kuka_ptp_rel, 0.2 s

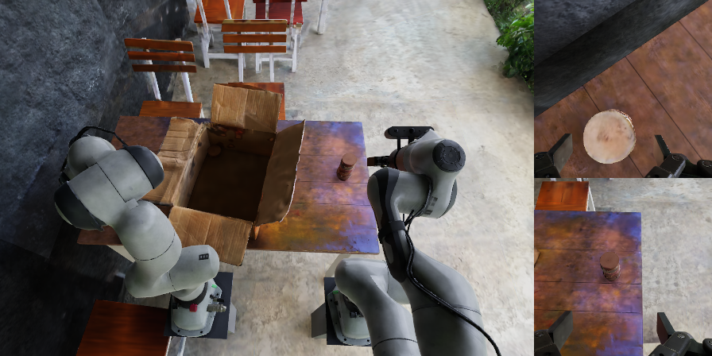R joints -5 -64 -5 -161 -1 126 -10, 356 -338 399, 50 -1 -87, 3 -100 3, 87. L joints 17 10 27 -139 -1 164 -11, 393 702 131, 16 26 -95, 82 -57 -1, 86. Camera -188 20 1242, 49 2 -87, 5 -100 0

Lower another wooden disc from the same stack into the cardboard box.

L: PTP_REL {A1 0.96, A2 0.84, A3 -0.88, A4 0.11, A5 -1.00, A6 0.72, A7 0.96}
L: GRIP(86.3)
